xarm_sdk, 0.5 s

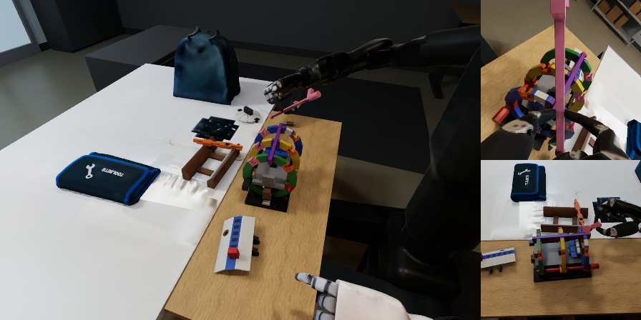R 447 -58 190, -13 83 -55, 73 46 51, 8, tips 10 96 175, 10 127 185, -6 89 119, -24 94 123, -44 99 121. L 300 365 149, 79 -36 -49, 61 39 69, 25, tips -13 102 175, -12 151 179, 3 103 116, 23 104 115, 41 111 118. Camera 312 608 570, 28 -72 -63, -93 -36 0
right.set_servo_cartesian([447.0, -58.0, 189.8, 137.0, -41.4, 153.9])
right.set_gripper_position(83)
right.move_thumb(9.5, 96.5, 174.5)
right.move_index(9.7, 126.6, 184.7)
right.move_middle(-5.8, 89.1, 118.7)
right.move_ring(-24.1, 94.1, 123.4)
right.move_little(-43.8, 98.6, 121.4)
left.set_servo_cartesian([299.5, 365.5, 149.5, 125.6, 32.2, 86.2])
left.set_gripper_position(246)
left.move_thumb(-13.4, 102.2, 175.4)
left.move_index(-12.3, 151.0, 179.1)
left.move_middle(3.4, 103.4, 116.2)
left.move_ring(22.6, 103.8, 115.3)
left.move_little(40.6, 111.5, 117.8)

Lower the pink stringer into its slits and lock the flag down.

right.set_servo_cartesian([455.3, -72.3, 191.4, 151.1, -44.6, 150.1])
right.set_gripper_position(0)
right.move_thumb(9.5, 96.0, 174.7)
right.move_index(9.7, 127.3, 185.0)
right.move_ring(-24.1, 94.1, 123.3)
left.set_servo_cartesian([299.1, 365.9, 148.1, 125.7, 32.1, 86.4])
left.set_gripper_position(292)
left.move_thumb(-13.4, 102.9, 175.3)
left.move_index(-12.3, 150.9, 179.1)
